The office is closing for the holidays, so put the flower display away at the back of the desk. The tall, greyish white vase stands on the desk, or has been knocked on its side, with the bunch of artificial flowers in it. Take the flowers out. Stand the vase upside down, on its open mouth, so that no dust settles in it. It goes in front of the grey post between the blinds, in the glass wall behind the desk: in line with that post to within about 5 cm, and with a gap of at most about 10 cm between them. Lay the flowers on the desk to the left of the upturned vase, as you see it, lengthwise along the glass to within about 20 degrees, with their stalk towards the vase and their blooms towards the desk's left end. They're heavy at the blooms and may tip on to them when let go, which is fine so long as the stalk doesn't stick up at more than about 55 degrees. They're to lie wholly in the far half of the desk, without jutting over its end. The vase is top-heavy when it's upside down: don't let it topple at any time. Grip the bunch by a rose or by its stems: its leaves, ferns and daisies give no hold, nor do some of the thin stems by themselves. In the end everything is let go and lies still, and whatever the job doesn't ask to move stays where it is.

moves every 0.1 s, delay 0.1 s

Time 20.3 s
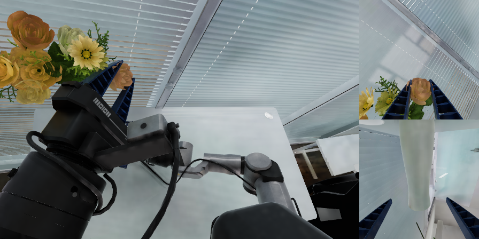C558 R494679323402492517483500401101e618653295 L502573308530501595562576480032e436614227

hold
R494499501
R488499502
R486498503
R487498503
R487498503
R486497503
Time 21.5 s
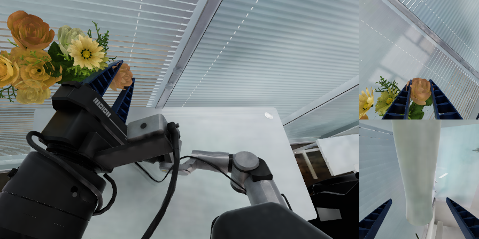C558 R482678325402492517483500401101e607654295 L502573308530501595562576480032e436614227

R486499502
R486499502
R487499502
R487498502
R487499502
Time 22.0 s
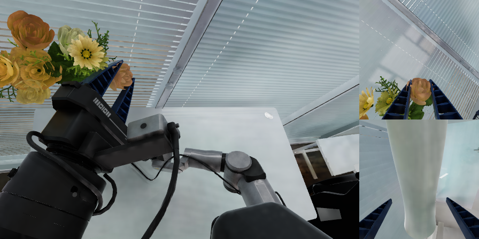C558 R475678326402492517483500401101e599653295 L502573308530501595562576480032e436614227

R487499502
R489499501
R492498501
R496499501
R496499501
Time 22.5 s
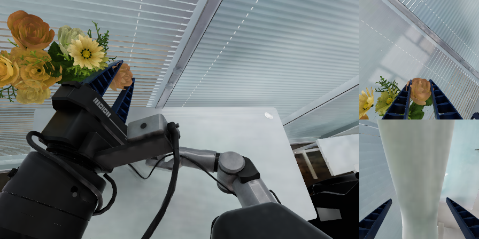C558 R470677327402492517483500401101e593653294 L502573308530501595562576480032e436614227

R495500500
R495499500
R495500500
R495499501
R496499500
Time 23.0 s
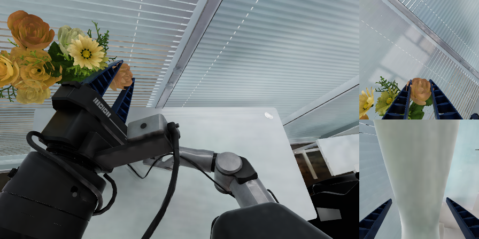C558 R468677328402492517483500401101e591652293 L502573308530501595562576480032e436614227

R498499500500500499460
R499500500500500499460
R500499500500500500460
R501499501500500500460
R501499501500500500460
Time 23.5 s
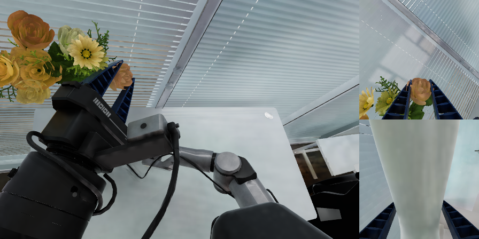C558 R467677327402493516483500401074e590652293 L502573308530501595562576480032e436614227

R500499501500500500460
hold
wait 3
R500494500498501501490
R500488500497501501490
R501485500497501502490
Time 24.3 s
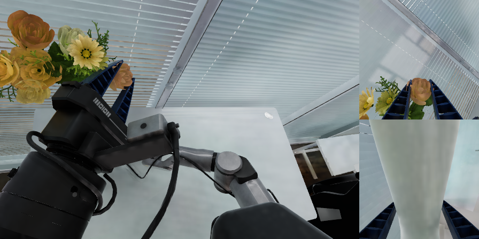C558 R467675327402493517483498402074e591652294 L502573308530501595562576480032e436614227

R502485501497501502490
R505486502493502502490
R507487503491502503490
R511492503488503504490
R513496504486503505490
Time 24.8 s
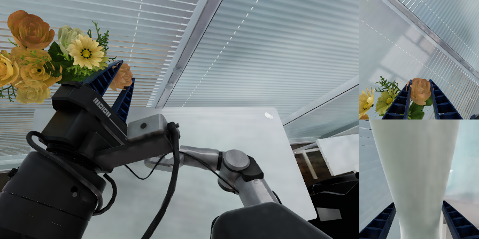C558 R468669328402492521481487403074e596652295 L502573308530501595562576480032e436614227

R515499505485503505490
R515500505486504505490
R515500505486504505490
R515500504485503505490
R515500505486503505490
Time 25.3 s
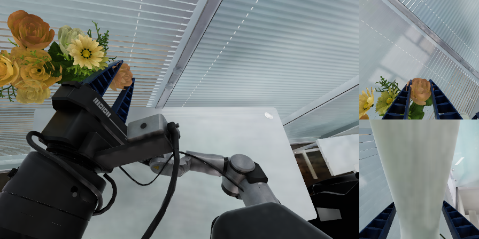C558 R475668330405491528477460411074e604658293 L502573308530501595562576480032e436614227

R515500505486503505490
R515501505485503505490
R515500505485504505490
R515500504486504504490
R515500503486503505490
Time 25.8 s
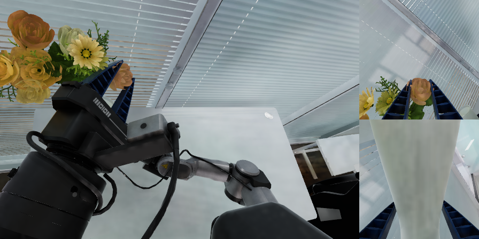C558 R482669332407492536477437426074e610662290 L502573308530501595562576480032e436614227

R515500504486503505490
R515500505485503505490
R514500504487503505490
R514502503487503505490
R514503503487503505490
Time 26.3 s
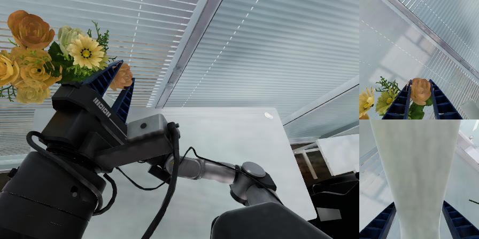C558 R489668335410494543479418446074e616663289 L502573308530501595562576480031e436614227

R514503503488503505490
R514503504488502506490
R514503505488502506490
R515503506489503506490
R514503505489503507490
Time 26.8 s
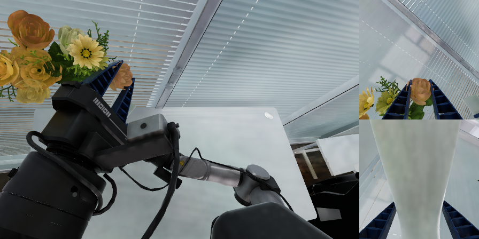C558 R496670337412496548486407467074e621665287 L502573308530501595562576480031e436614227

R514504505489503507490
R514504505490503506490
R514503505489503506490
R514503505489503506490
R514503505490502507490
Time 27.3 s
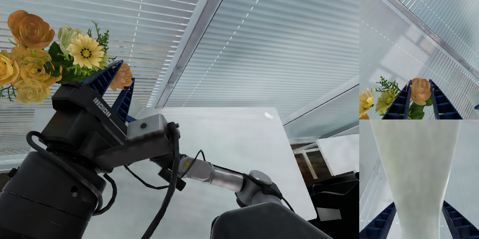C558 R502672339415497553496401487074e625668283 L502573308530501595562576480031e436614227

R514504505489502507490
R515505506489503506490
R514503505489503506490
R514503505489503506490
R514503504490503507490
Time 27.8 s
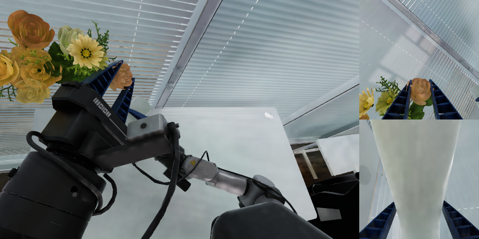C558 R509673342418498558507400507074e629670280 L502573308530501595562576480031e436614227

R514503505490503507490
R514504505489502506490
R513503504489502506490
R514503505490503506490
R514503504490503507490
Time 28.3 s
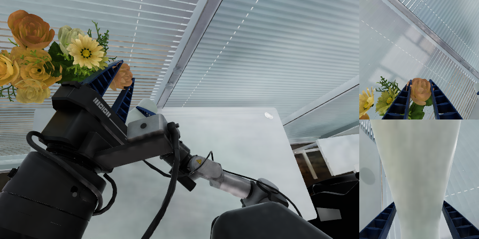C558 R516675345421501561519405526074e633670278 L502573308530501595562576480031e436614227

R514503505490503507490
R514504505489502507490
R513504505490502507490
R513505505491503507490
R512506504490502508490
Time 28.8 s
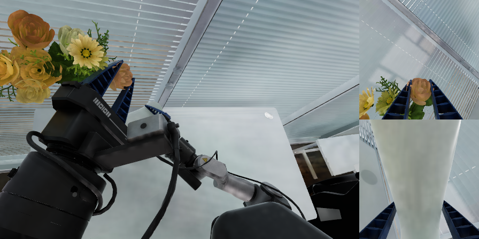C558 R522677348424503565532415541074e636671274 L502573308530501595562576480031e436614227

R512506504490502509490
R513506506491503509490
R512507505491503509490
R512507505490503509490
R512508505490503509490
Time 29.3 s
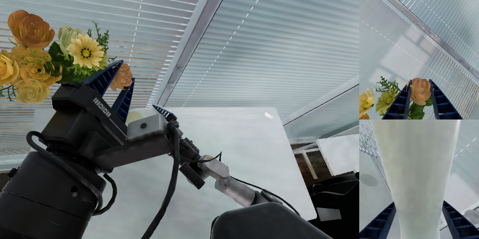C558 R528680350426503568546429554074e637675269 L502573308530501595562576480031e436614227

R512507505491502509490
R512507505491502509490
R513507506491503509490
R512507505491503509490
R512508505491503509490
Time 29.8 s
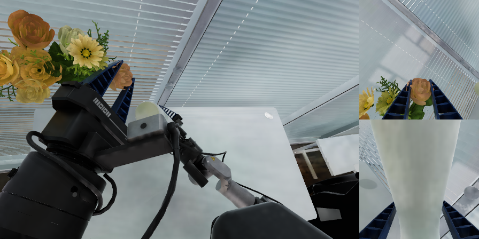C558 R534683353429504570559448562074e637678264 L502573308530501595562576480031e436614227

R512507505491503509490
R512507505491503509490
R512507505491502509490
R512507505491502509490
R512507505491503508490
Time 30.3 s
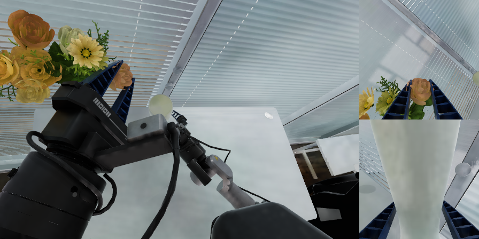C558 R540687356432505573569469566074e637679260 L502573308530501595562576480031e436614227

R512507505491503509490
R511506505492502508490
R509505504493502507490
R507504503495501505490
R505503501497501503490
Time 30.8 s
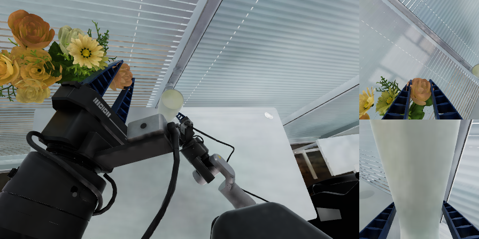C558 R544690359434506575574489566074e637680259 L502573308530501595562576480031e436614227

R504502501497501502490
R504502501497501503490
R504501501498500503490
R504501501497500504490
R505502502497501503490
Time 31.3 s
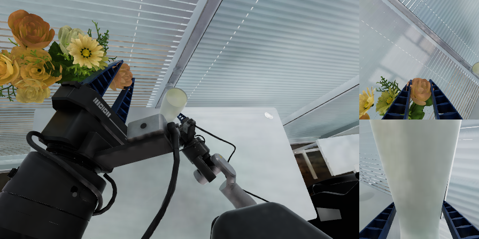C558 R546691360435507576576497565074e638680258 L502573308530501595562576480031e436614227

R504502501498501502490
R503501500
hold
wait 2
R501504500
R500508500500500501490
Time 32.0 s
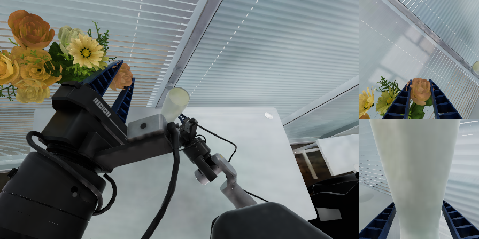C558 R548691360435508576576500565074e638680258 L502573308530501595562576480031e436614227

R501510500
R501508500
R501506501501500501490
R500504500
R500504500
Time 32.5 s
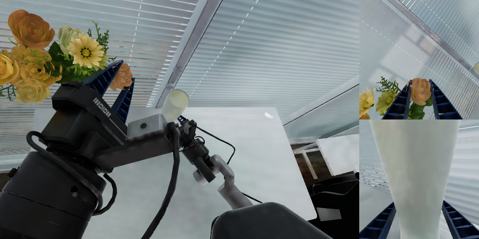C558 R548695360435506576576502565074e635682256 L502573308530501595562576480031e436614227

R500504500
R500505500
R500505500
R500503500
hold
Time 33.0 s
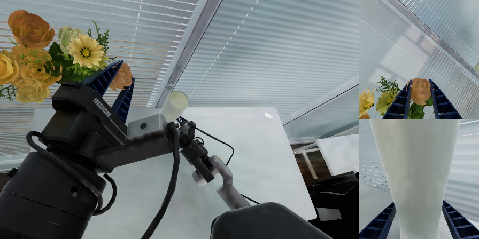C558 R548697360435506576576502565074e634682255 L502573308530501595562576480031e436614227

hold
hold
hold
R500500500501500500529
R500500500501500500529
R500501500500500500523
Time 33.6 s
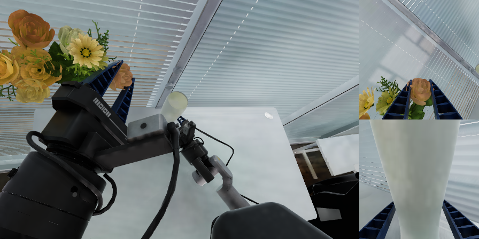C558 R548697360435505576576501565087e634683255 L502573308530501595562576480031e436614227

R501503500500500500505
R501502500
hold
hold
R503499495
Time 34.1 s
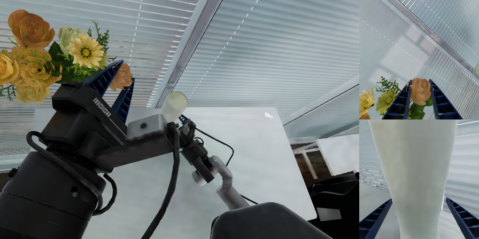C558 R548697360435505576576501565101e634683254 L502573308530501595562576480031e436614227

R507499491
R509499489
R510499490
R510498490501500499500
R510498490
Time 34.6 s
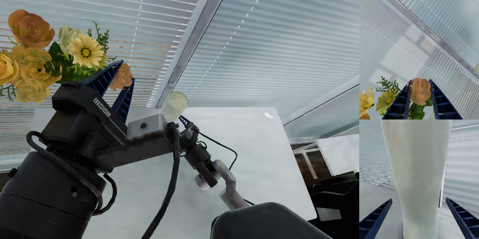C558 R551696356435505576576501565101e637683251 L502573308530501595562576480031e436614227

R509496489
R509495489
R509494490
R509494491
R508493491
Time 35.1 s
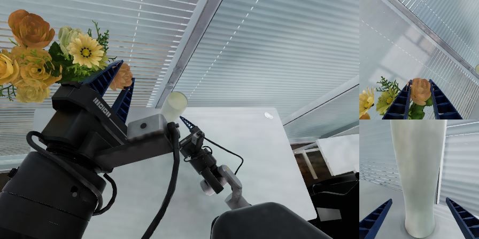C558 R556694351435505576576500565101e642681246 L502573308530501595562576480031e436614227

R508492491
R507492492
R507492492
R505495495
R502499498
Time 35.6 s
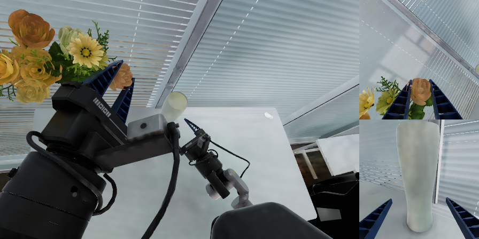C558 R559690347435505576576500565101e647679243 L502573308530501595562576480031e436614227

hold
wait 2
L497502503499500497490e500504502
L489507514495499489490e500511506
L478516529489498478490e501519511
L469531543483496469490e502527514
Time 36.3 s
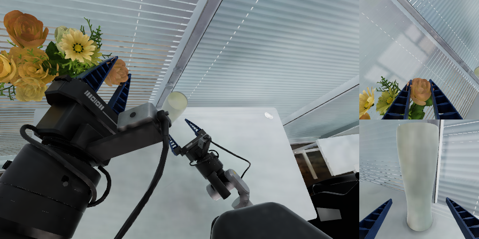C558 R559690347435505576576500565101e647679242 L499574312530502595571567477031e436617229

L462548553478494462490e505534516
L459568559474491457490e508540516
L459589561471489455490e511545515
L463608556469487456490e514548513
L470624547468484457490e518548509
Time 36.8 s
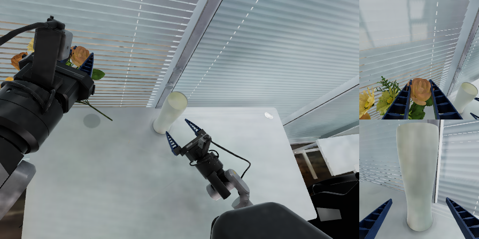C558 R559690347435505576576500565101e647679242 L478606340523523595597489479031e440636236

L482632534468483461490e520547506
L493632520469483466490e521543503
L501622507472485471490e521537500
L506604498477487478490e519531498
L507579494482490484490e515523498
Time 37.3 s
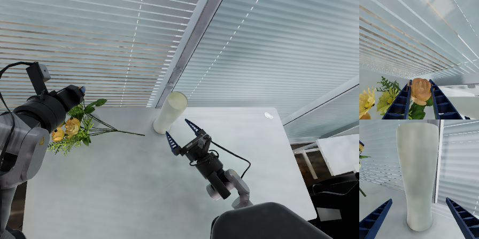C558 R559690347435505576576500565101e647679242 L472669353522555580568433528031e449657239

L507546494489494491490e509513499
L502518497496498497490e503505499
L501504499
hold
hold
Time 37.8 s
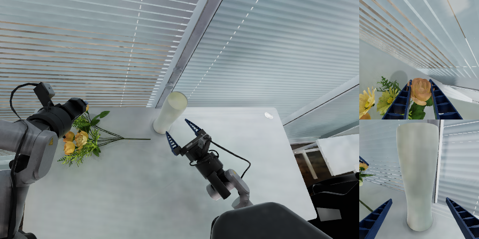C558 R559690347435505576576500565101e647679242 L474686351523563574558430541031e453663239

hold
L499505502498500501490
L498510503496500503490
L499511503495501504490
L500511503495501504490e509501512
L500510503497501503490e510504510
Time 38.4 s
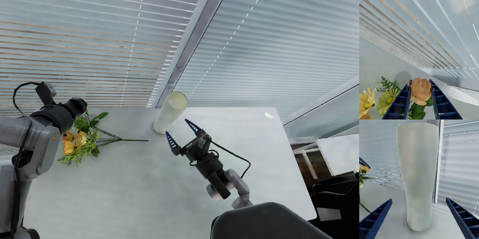C558 R559690347435505576576500565101e647679242 L473690352521568570561435545031e454662242

L500507503498501501490
L498506502
L500503501
L501503501
L500504501
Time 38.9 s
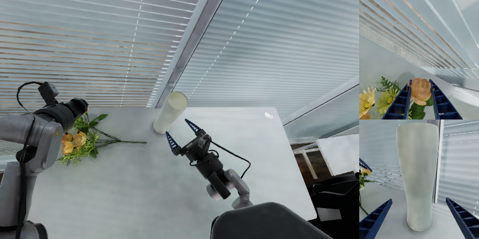C558 R559690347435505576576500565101e647679242 L473693353520570568563437546031e456663244

L500506501
L499506500
L499506500
L500503500e505505502
Le505504502
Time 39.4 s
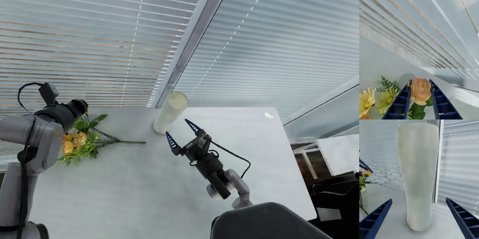C558 R559690347435505576576500565101e647679242 L473695354520570568563437546031e457663244

hold
hold
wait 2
L499501499499500501528
L499501499499500501528
L500499500500500500522
